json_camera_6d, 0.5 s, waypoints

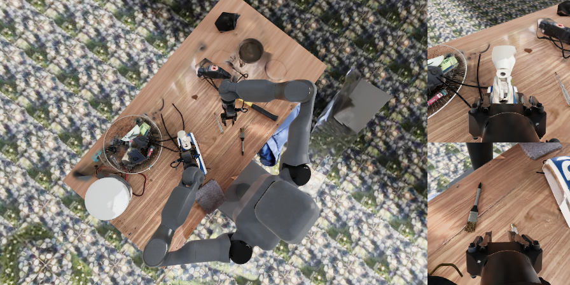R 91 -99 1439, 7 52 85, -99 16 -2, 35. L -158 5 1372, -21 -53 82, 95 -32 3, 51. Camera 1487, 0 -10 -99
{"right": {"position": [0.091, -0.099, 1.439], "rotation": [0.150, 0.841, -0.521, -0.986, 0.164, -0.020], "gripper": 0.035}, "left": {"position": [-0.158, 0.005, 1.372], "rotation": [-0.247, -0.784, -0.570, 0.947, -0.320, 0.030], "gripper": 0.051}}

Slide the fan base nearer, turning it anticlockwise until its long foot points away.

{"right": {"position": [0.067, -0.107, 1.447], "rotation": [0.188, 0.833, -0.520, -0.979, 0.203, -0.028], "gripper": 0.036}, "left": {"position": [-0.153, 0.008, 1.371], "rotation": [-0.305, -0.765, -0.568, 0.917, -0.397, 0.042], "gripper": 0.010}}
